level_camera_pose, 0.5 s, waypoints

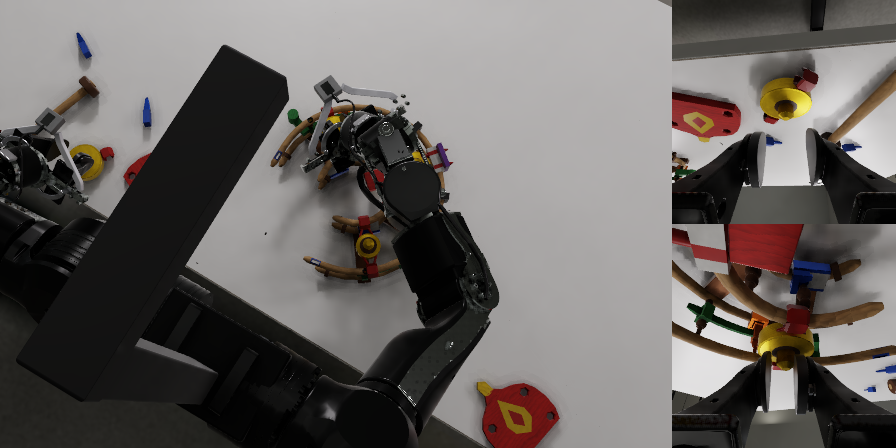R 1 1109 384, -31 81 49, -84 0 -54, 19. L -394 1133 348, 34 82 46, -80 0 59, 37. Camera 1193, 0 98 21, 100 0 0
R500777346469581549416500446019 L402783337534582546420500559037

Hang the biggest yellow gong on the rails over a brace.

R516777345497582558400500495019 L402783337534582546420500559038
